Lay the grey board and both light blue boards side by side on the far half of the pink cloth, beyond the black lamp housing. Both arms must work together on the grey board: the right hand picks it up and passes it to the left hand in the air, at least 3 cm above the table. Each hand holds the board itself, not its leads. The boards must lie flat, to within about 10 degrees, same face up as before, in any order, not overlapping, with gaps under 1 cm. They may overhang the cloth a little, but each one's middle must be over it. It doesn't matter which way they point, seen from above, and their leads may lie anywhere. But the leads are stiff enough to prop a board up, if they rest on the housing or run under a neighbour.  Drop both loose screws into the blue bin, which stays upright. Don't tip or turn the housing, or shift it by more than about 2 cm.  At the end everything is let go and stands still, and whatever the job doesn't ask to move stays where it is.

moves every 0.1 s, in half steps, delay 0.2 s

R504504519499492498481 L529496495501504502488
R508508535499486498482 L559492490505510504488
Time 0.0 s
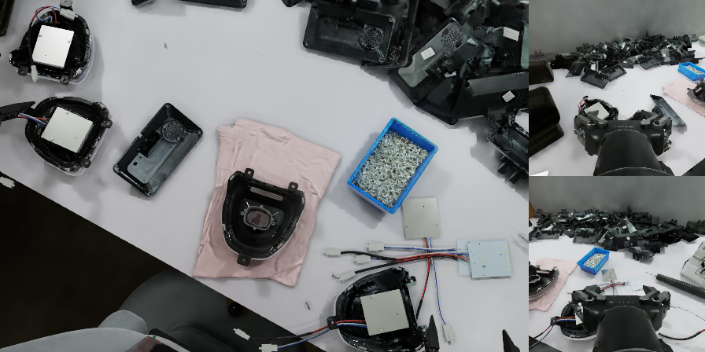C577 R571697245515560579599497483102e509656118 L404697337563560550561502421102e364666210

R508506530499488498487 L552492491505510504491
R508508526496486497500e579490494 L552492491505510504500e486486499
R507508528496478497500e604480492 L563492490506514506500e481484504
R510510531497474495500 L577490482507518508500
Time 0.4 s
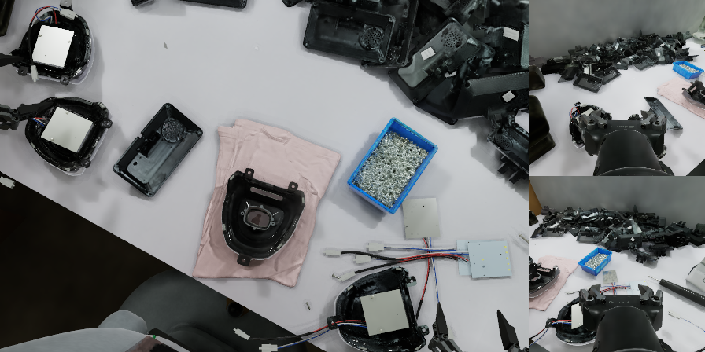C577 R572698250510560579600495491085e519657119 L413696336564560548557506418090e364666210

R508508518498484497500 L545494491505510504500
R506506519496486497500 L547492490505510504500
R506508527496478497500e591476511 L560492489507514508500
R511508533497474495500e607468518 L577486486507518508500e479492528
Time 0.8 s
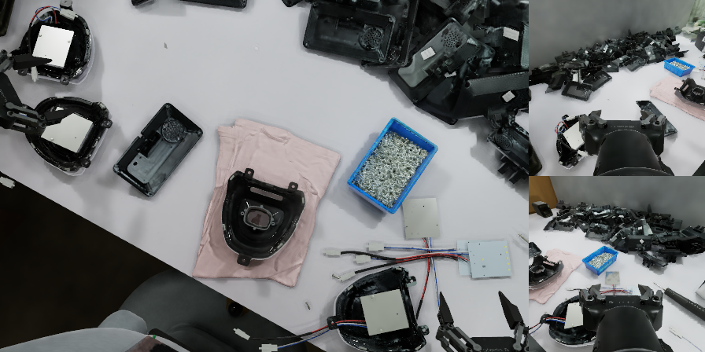C577 R573699254500562579600493506085e536655119 L424695334565561545549511413090e362664211

R510510517498486497500 L546492492505512504500e481490520
R506506519497486499500 L545494491505512504500
R506508527496478497500e582472527 L559494487504514507500
R514506533497476495500e595462534 L575488486507516508500
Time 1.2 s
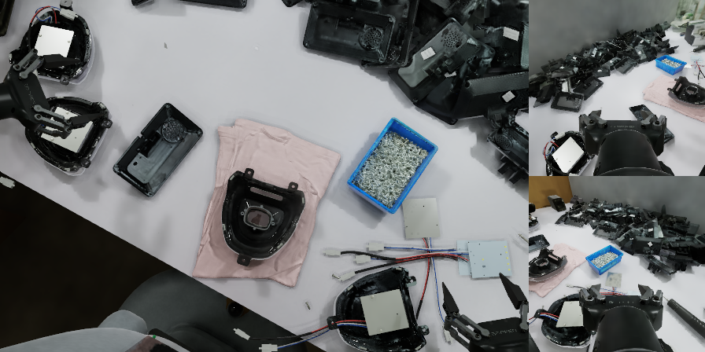C577 R575701259490563577598491520085e552651122 L436693332566563541540516410090e359663215

R510508517496486497500 L547490490505510504500
R508508518498484497500 L547492490504512503500
R506508527498478497500 L560492492506514506500
R513508532495476496500 L573490487508516507500e480492562
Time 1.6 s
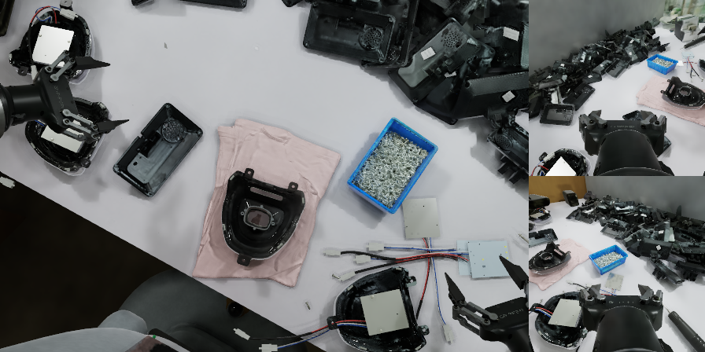C577 R576702263481565573594490533084e566645128 L447692329567564537531521407090e357663222

R511506519496486497500e550472532 L547492490505512504500e483488539
R512506521498484497500 L545494486503512505500
R507512528497476495500 L560492489507516508500
R515510531496478493500 L562490488508518507500
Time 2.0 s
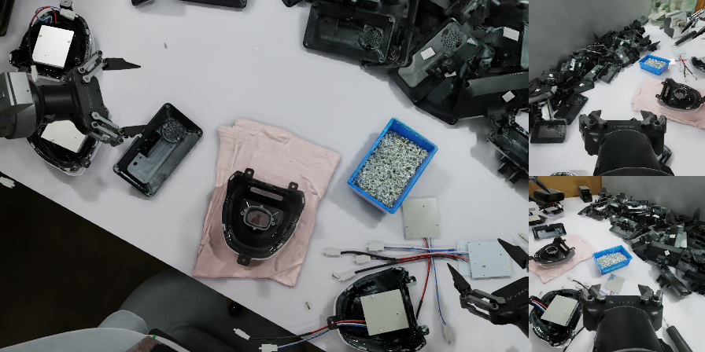C577 R577703268472567569588489547084e578641136 L459691327568566533521526406090e354662232

R514514533495474496500 L560490489508518507500
R513518539495468496500 L567492488508520509500
R515508535500480496500 L547492490507516508500e496484574
R509512536500478496500 L545492491507516508500e495474576
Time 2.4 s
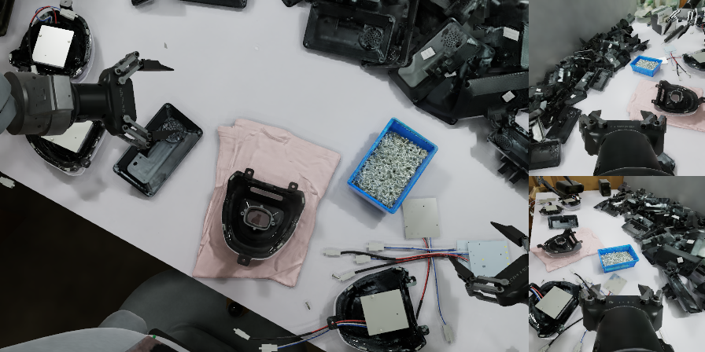C577 R579707273461570559576488564084e588640148 L472689325568568528507531405090e353660246

R503528535495468496500 L557494487508522509500
R503530542495466496500 L554496490510524513500e484392642
R503530535497464495500 L549498493511524515500
R500530525497464495500 L539500496512524514500e523436602
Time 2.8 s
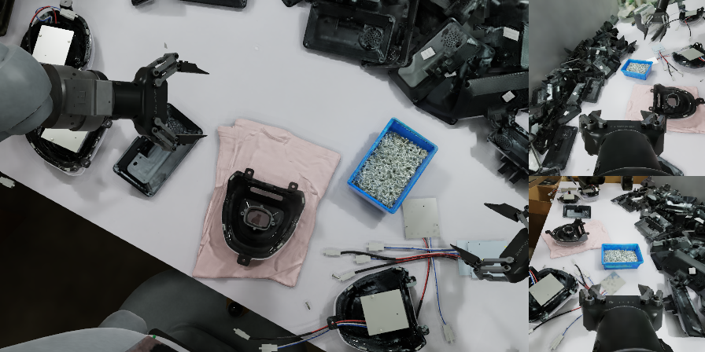C577 R580711278452573548560488579084e591649164 L484687322568570522492537407090e351652267

R498532522495466496500e518494584 L540498494510524513500
R496530514495466496500e519484579 L538498495510524513500
R499530507493464492500 L534496499511524512500
R497526506494464494500 L533496498510524510500
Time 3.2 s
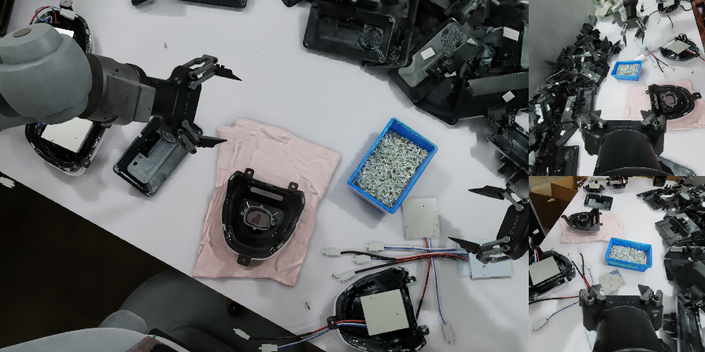C577 R580718282444576532536488593084e593652182 L493687320564575515471542414090e355638289

R492522507495464496500 L531496498510524510500
R500522500493464492500e527438572 L527498499510524510500
R502520499493464492500e523436577 L526496497509524511500
R504518500494472494500 L522498499510522513500
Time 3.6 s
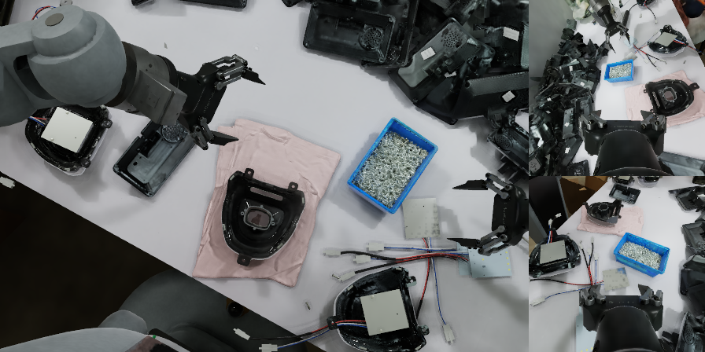C577 R579723283441579513509491599084e595648197 L499686318560580510453545424090e364639299

R504518500497482495500 L522496502510522510500
R499516498498492497500 L520498498510524510500
R497514499e507480512 L516498500511524512500
R498512501e509474511 L516498500509524511500
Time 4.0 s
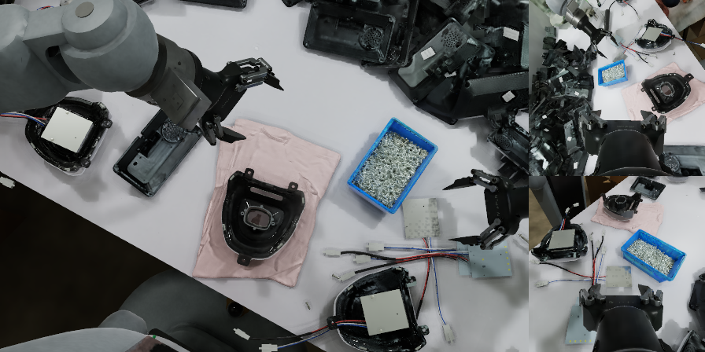C577 R580727283442582500491493599084e597641208 L504686317554584506437545437090e373640306

R505510497 L513498502508522509500
R505506497 L509500504506512506500
R500506500 L508500502507514508500
R500508500e505478509 L509500500509520511500
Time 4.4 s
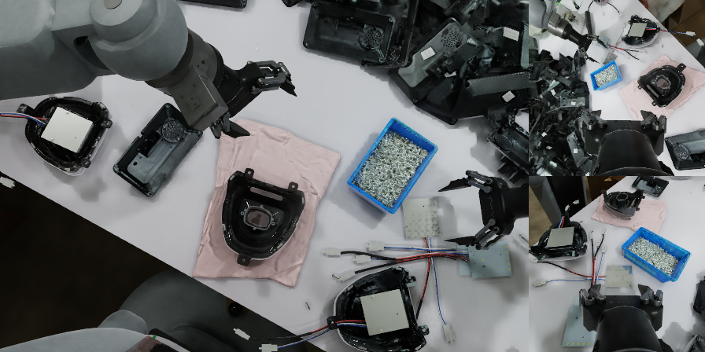C577 R579729283443582499490494599084e598638209 L507686316549587503424544452090e381639312

R499506498e509472511 L508498502506514506500e516470521
R507502496 L505500502505510504500e508466518
R506498499 L503500505506510506500
R503500501 L505500502504506503500
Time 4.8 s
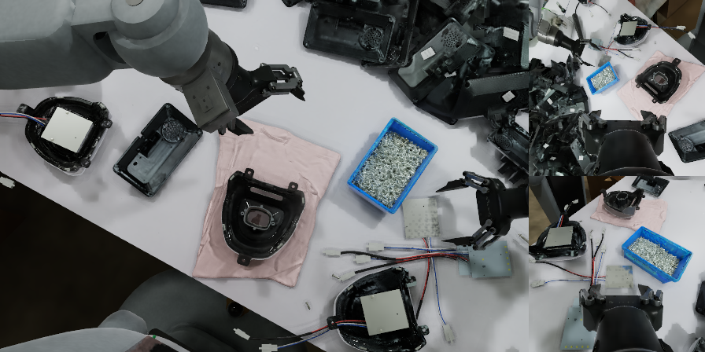C577 R578730283443582499490494599084e599635211 L508686315544590502417542462090e386636315

Re503490505
Re503490505
hold
hold
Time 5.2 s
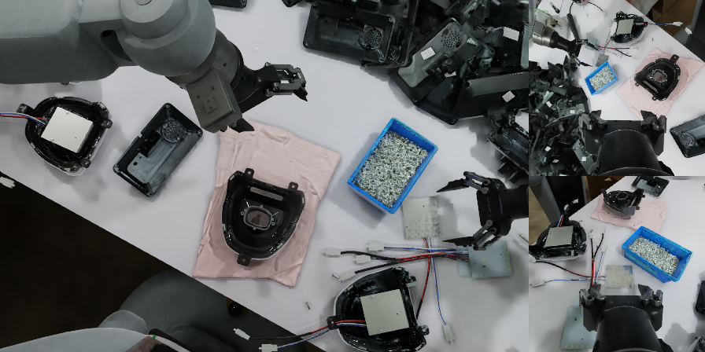C577 R579730283443582499490494599084e599634211 L509686315543590502415541466090e387634317

hold
hold
hold
hold
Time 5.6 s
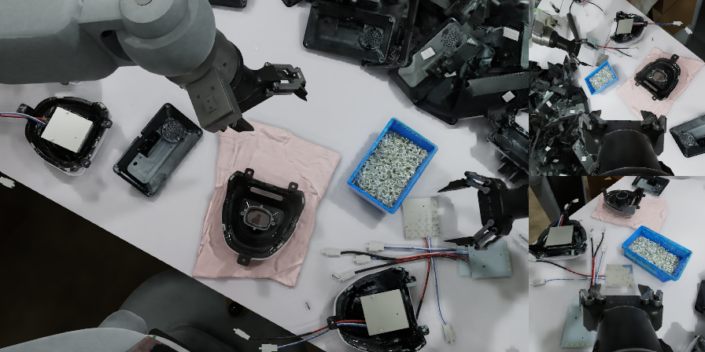C577 R579730283443582499490494599084e599634211 L509686316543590502415541466090e387634317

R497502502
R494506501
R493510499
R489512497
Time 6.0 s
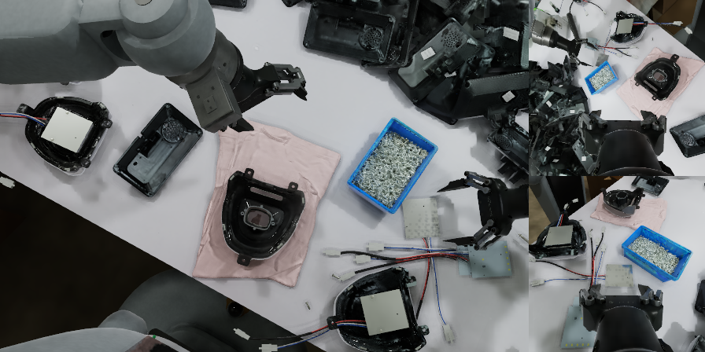C577 R579730283443582500490494599084e599634211 L509686316543590502415541466090e387634317

R486514496e501486511
R486512496e502484512
R494508497
R494504501
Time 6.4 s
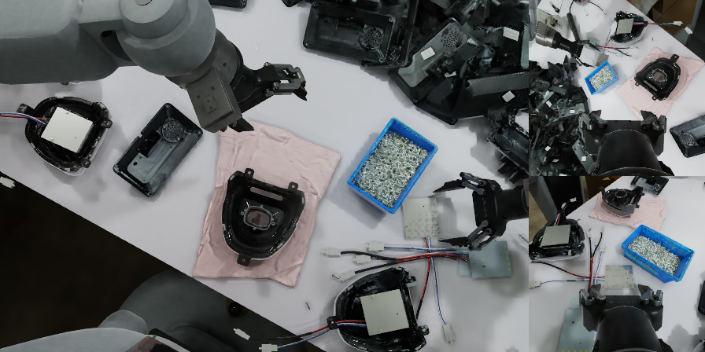C577 R577733283443582500491494599084e599633212 L509686316543590502415541466090e387634317

R494506501
R496506500
R497508499e500490512
R496510497e500488512
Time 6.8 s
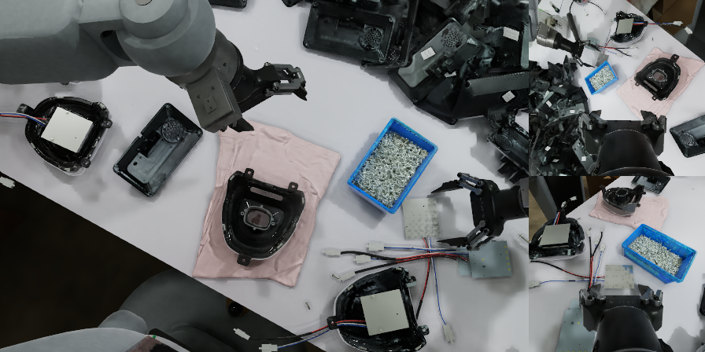C577 R577733283443582500490493599084e599632213 L509686316543590502415541466090e387634317

R501506497
R500506500
R500508500
R500500500
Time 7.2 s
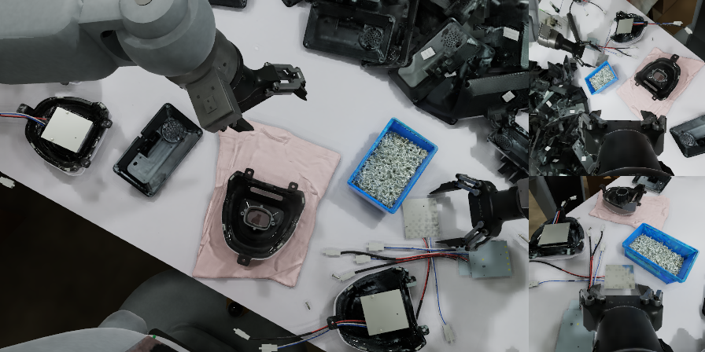C577 R577734283443582500490493599085e600631214 L509686316543590502415541466090e387634317

hold
hold
hold
R499498498500500500487 L510502497504508503500
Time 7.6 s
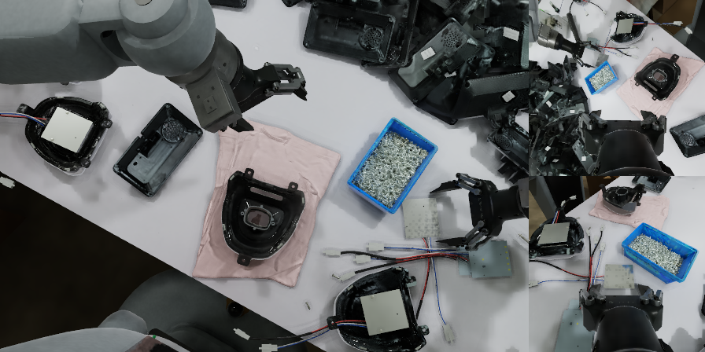C577 R577734283443582500490493599085e599631214 L509686316543590502415541466090e387634317

R501494497501500502487 L519506494506516503500
R502496499501500502460 L526506492511526503500
R500500500500500500460 L524506498515532506500e530470520
R498500501500500500460 L525506495516534505500e532462524
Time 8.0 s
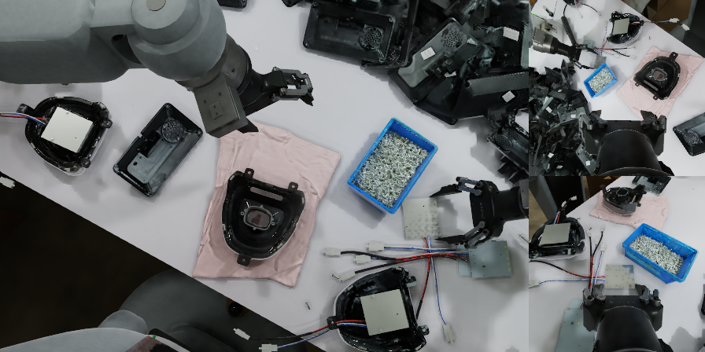C577 R577734283442582500490493599072e600630214 L511687314542591502412541475090e391634318

R498500501500500500460e500488512 L524506498516532505500
R513476511500498500460e500480516 L523508496517532506500
R529452518 L525506495517534506500
R536438531502492499490 L520506495514530504500e529468516
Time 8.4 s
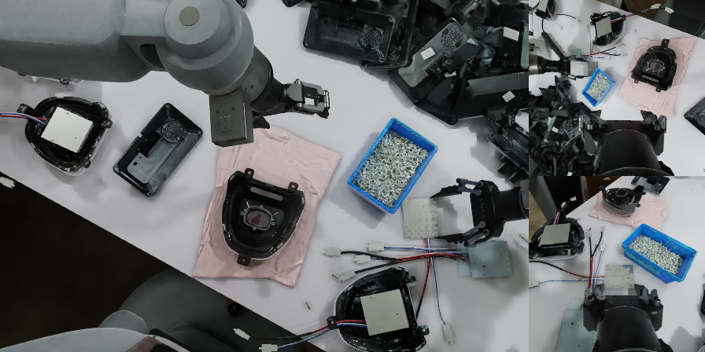C577 R577733283442582499490494599069e600629215 L516689313539592503408539502090e397629322

R534436531502486499490 L518506499511526503500e522462515
R527442531503486501490 L513504499510522506500
R504444536503484501490 L517504497512522505500
R484446541500482500490e479444569 L518504499514526504500
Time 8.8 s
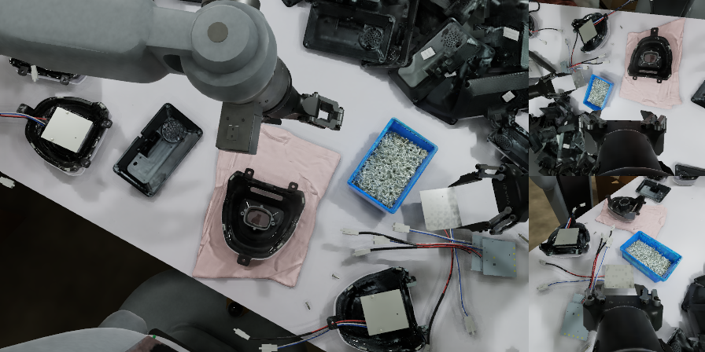C577 R583722287443582494482494598069e599625221 L519690311537593504410535525090e402624325

R475452542500482500490 L515504498511522503500e521472509
R474470531500482496490 L517502497509520504500e522466511
R458480528500482496490 L515504498512524505500
R445482529500480500490 L515504498511522503500
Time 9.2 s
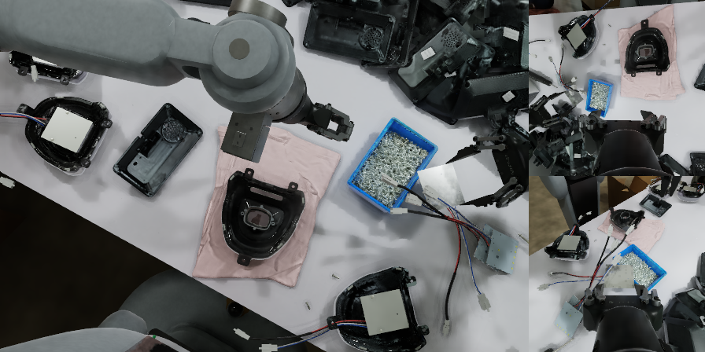C577 R580712295443581488470493595069e595616232 L522691310535593506415529543090e407621326

R442480532503486494490 L513504499511522503500
R449482531505494484490 L516502500511524503500e522476506
R442478528506496485490 L514502497509522504500e522472506
R437478526507494484490 L513502502511522503500
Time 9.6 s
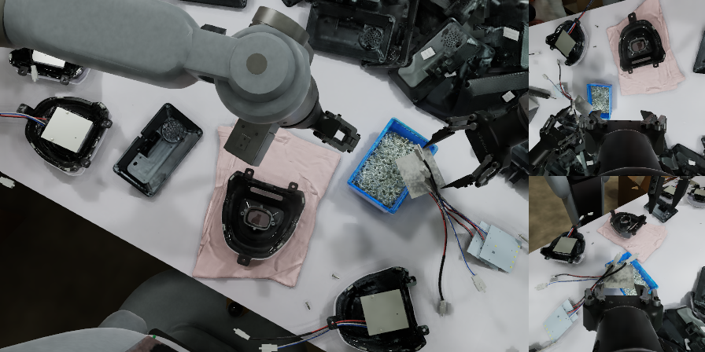C577 R570709301448584483460494592069e590610240 L525693310534594508423523559090e412618327

R437478526509496483490 L512502500513524502500
R438476524507496484490 L509502500511522503500
R441474517506496485490 L510502497512522505500
R444470515506496485490 L511502499511520503500
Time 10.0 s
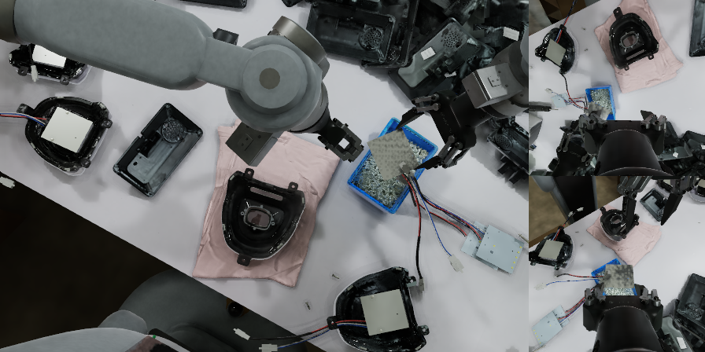C577 R558705307459590487458494590069e589601242 L527694309533594509434516573090e415615328

R452472513507496487490 L509500500508518502500
R464478509504496491490 L505500502506514503500e513474502
R472482504503498494490 L507498501506514503500e513470502
R479482503503500494490 L505498504508514502500
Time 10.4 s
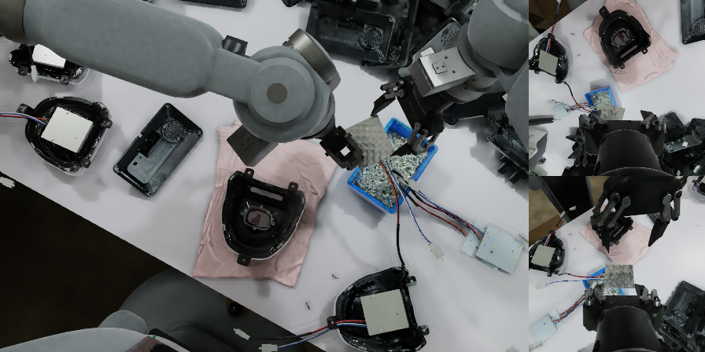C577 R548700311469595490455495589069e586594244 L528694309533594511444510583090e418614328

R482482501e487468505 L504500503505510502500
R485484502501498497490e486470508 L503500498504510503500
R493488499 L504500500505508502500
R491492500501500497490 L504500503504506500500e507472501
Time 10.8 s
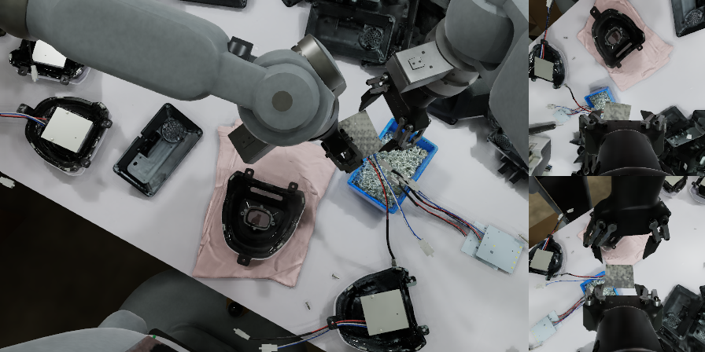C577 R544696311472596492454495589069e584589245 L528695309532594512452505587090e420610328

R493494499 L502500499503506501500e507464501
R493492499 L503496501503506501500
R496494500
R498496501 L504500500505508502500
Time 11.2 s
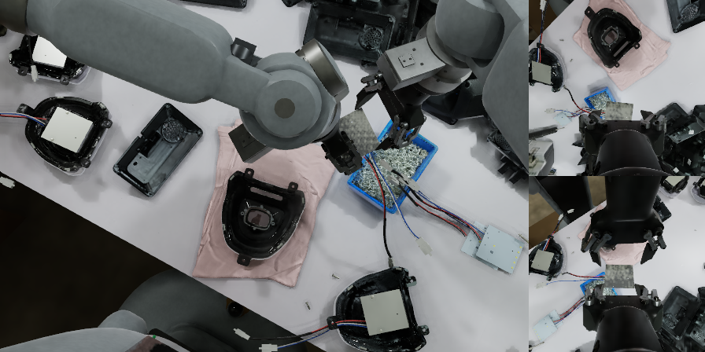C577 R542695312474596492454495589069e583587246 L529695309532594513456503590090e421606328

L507500501508516502500e518470499
L505500497504512503500e513472499
L500498504
hold
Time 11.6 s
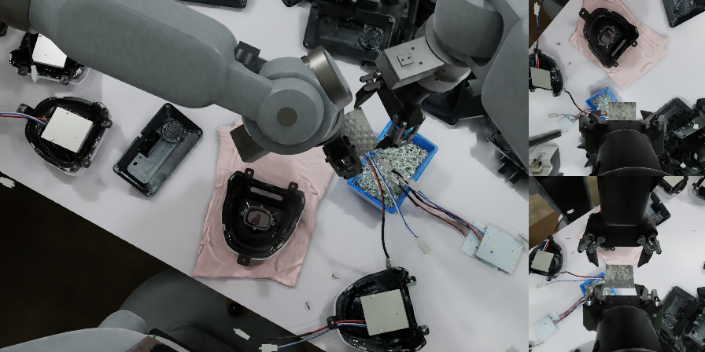C577 R542694312474596492454495589069e583587246 L530695308533594513462500593090e423604328

hold
hold
hold
hold
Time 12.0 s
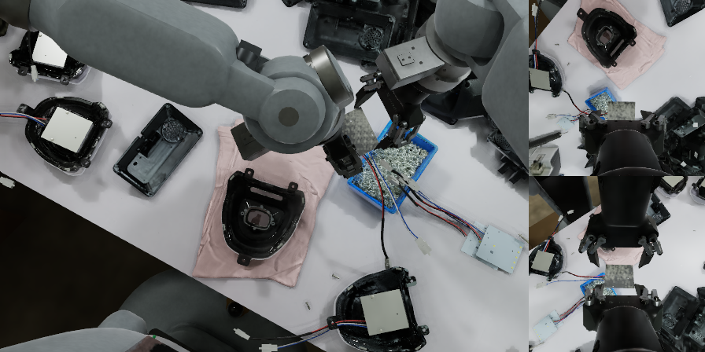C577 R542694312474596492454495589069e583587246 L530695309532594513463499593090e423603328

L503510501
L504516503
L503520501
L504516503e515478498
L503512501e517470497
L503508505501500502489
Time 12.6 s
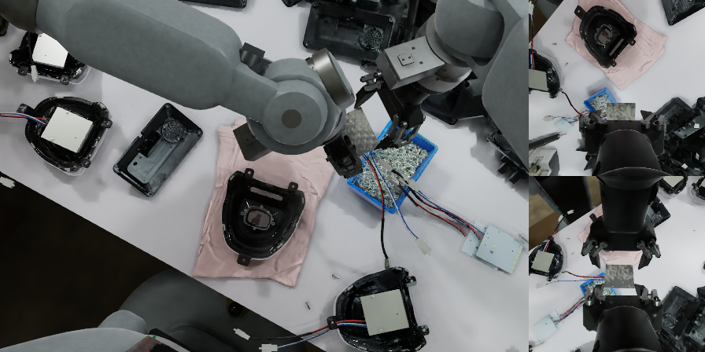C577 R542694312474596492454495589069e583587246 L530698309532594513463499593090e424603328

L504510503501500502489
L503510501500500500493
L503510501e511484499
L503506501500500500460e512474498
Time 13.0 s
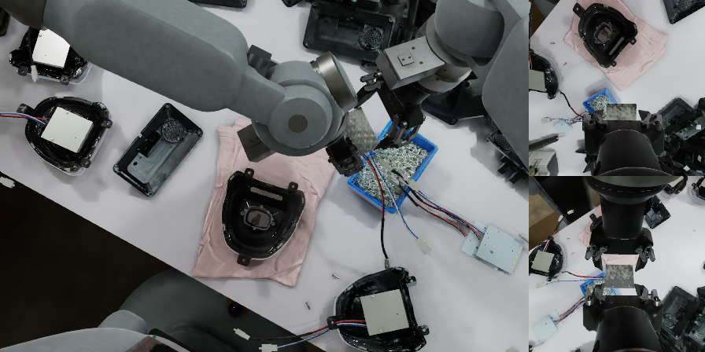C577 R542694312474596492454495589069e583587246 L531700309531594514463499593080e427600328

L502500503500500500460
L500500500500498500460
L502500499500498500460
L502500499500500500460
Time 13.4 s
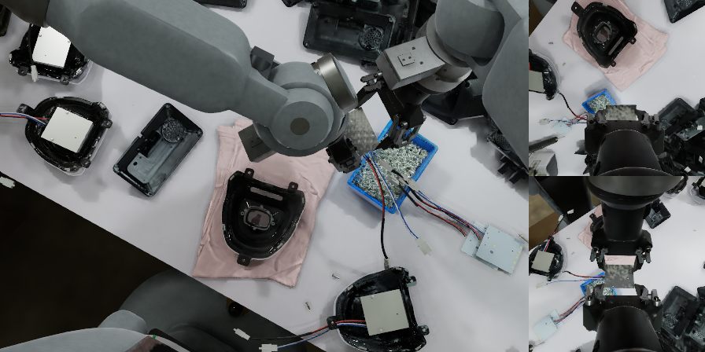C577 R542694312474596492454495589069e583587246 L531701310531594514464498593069e428597328

hold
hold
hold
R498500501502500499519
R498500501502500499519
